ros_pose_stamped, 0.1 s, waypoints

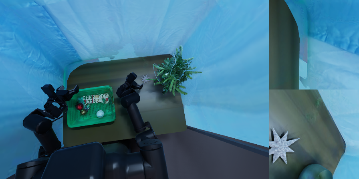R 444 -248 72, 46 -63 -63, -77 -64 7, 107. L 438 222 201, 78 -24 -57, -17 -97 18, 107. Camera 207 -183 971, 17 -3 -98, -15 -99 0
right_pose: {position: {x: 0.4441, y: -0.2480, z: 0.0722}, orientation: {x: 0.823, y: -0.371, z: 0.375, w: 0.211}}
right_gripper: {position: 0.1066}
left_pose: {position: {x: 0.4383, y: 0.2221, z: 0.2005}, orientation: {x: 0.885, y: -0.035, z: 0.448, w: 0.120}}
left_gripper: {position: 0.1066}

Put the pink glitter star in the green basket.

right_pose: {position: {x: 0.4462, y: -0.2807, z: 0.0395}, orientation: {x: 0.758, y: -0.528, z: 0.313, w: 0.221}}
right_gripper: {position: 0.1063}
left_pose: {position: {x: 0.4387, y: 0.2225, z: 0.2006}, orientation: {x: 0.885, y: -0.035, z: 0.449, w: 0.122}}
